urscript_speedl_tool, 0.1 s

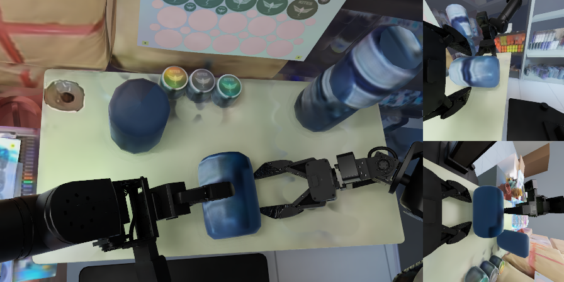R 282 811 159, -83 55 -12, -15 -1 99, 59. L 192 771 147, 81 54 23, -54 84 -7, 92. Camera 844, 22 93 31, 97 -23 0

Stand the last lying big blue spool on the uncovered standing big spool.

speedl(in_tool([0.011, 0.010, 0.011, 0.00, 0.00, 0.00]), a=5) # right
rq_move(94) # right
speedl(in_tool([0.001, -0.008, 0.021, 0.00, 0.00, 0.00]), a=5) # left
rq_move(0) # left
